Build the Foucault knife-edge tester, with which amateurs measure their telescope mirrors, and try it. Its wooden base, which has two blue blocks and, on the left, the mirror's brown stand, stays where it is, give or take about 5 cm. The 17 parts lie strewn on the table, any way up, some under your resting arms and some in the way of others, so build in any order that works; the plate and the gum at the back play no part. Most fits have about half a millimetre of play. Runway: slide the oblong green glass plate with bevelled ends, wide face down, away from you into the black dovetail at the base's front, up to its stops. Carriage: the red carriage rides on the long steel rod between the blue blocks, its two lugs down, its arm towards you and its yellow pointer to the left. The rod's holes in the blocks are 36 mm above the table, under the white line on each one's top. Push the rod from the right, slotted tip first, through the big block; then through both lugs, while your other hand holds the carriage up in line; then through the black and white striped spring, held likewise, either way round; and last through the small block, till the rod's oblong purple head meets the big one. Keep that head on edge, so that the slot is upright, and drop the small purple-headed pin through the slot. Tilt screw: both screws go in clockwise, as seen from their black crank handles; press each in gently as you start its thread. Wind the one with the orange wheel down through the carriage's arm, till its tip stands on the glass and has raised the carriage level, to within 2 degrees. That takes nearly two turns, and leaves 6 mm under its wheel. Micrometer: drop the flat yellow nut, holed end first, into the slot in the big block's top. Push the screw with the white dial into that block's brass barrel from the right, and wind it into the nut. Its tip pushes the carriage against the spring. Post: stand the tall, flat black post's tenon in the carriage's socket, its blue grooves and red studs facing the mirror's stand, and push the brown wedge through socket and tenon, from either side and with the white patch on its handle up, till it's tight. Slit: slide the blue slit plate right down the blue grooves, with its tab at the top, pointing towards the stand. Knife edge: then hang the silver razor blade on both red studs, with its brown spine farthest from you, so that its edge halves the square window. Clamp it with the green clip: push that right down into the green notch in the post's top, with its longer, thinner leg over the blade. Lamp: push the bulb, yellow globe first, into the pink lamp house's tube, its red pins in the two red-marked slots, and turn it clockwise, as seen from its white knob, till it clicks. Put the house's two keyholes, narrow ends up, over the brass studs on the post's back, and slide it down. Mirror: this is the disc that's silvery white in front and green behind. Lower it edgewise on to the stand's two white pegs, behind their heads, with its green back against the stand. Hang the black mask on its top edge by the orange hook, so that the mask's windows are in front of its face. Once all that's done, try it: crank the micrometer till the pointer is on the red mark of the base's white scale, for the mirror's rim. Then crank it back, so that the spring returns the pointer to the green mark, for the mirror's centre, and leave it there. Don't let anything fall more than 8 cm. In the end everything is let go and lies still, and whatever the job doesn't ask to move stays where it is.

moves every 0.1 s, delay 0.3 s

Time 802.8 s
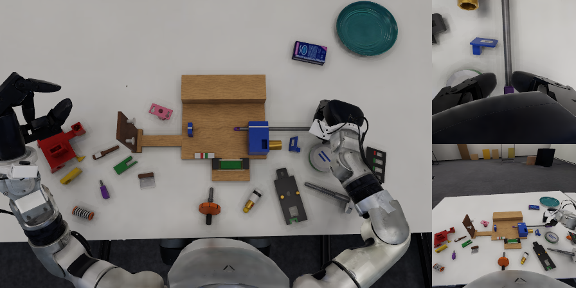C577 R568689302466594495504507600018e576644241 L443608293582515556483413547021e429652231

R509508500503501504506
R504505499501501502505
R502502499500502501505
R501502498500501501505
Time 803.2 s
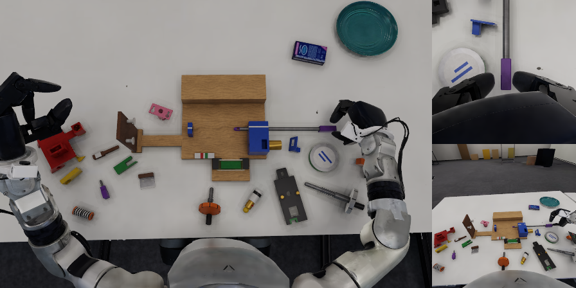C577 R577690303451587499500501600022e577646239 L443608293582515556483413547021e429652231

R501502498500501501505
R502502498499501502505
R502501499499501501505
R502501499500501501505
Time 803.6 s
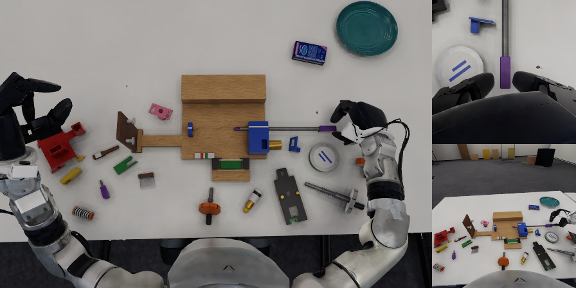C577 R577691303451587500500500600022e577647239 L443608293582515556483413547021e429652231

R500501499500500500505
R500501500500500500505
hold
hold
